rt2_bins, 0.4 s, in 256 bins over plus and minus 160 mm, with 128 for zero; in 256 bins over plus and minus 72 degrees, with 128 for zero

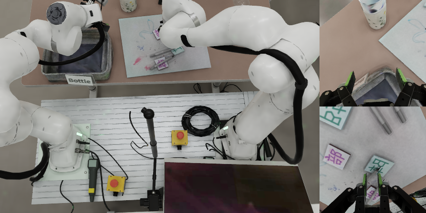R 386 -104 51, -1 -1 -100, -53 -85 1, 27. L 469 220 129, 51 -19 -84, -54 -83 -13, 88. Camera -265 -25 1155, 30 -1 -95, -4 -100 0

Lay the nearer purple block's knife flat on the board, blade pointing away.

0 105 144 128 128 128 106 176 128 128 128 128 128 128 0
